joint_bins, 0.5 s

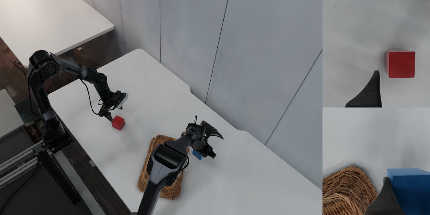R joints 16 118 -79 -13 38 22, 442 -202 89, 29 0 -96, 5 -100 2, 50. L joints -5 97 -43 -25 35 85, 275 224 98, 11 -25 -96, -94 -35 -1, 78. Camera -86 -516 1121, 42 47 -78, 74 -67 0

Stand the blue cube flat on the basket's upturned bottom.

152 92 167 136 125 101 22 128 128 128 128 128 128 199
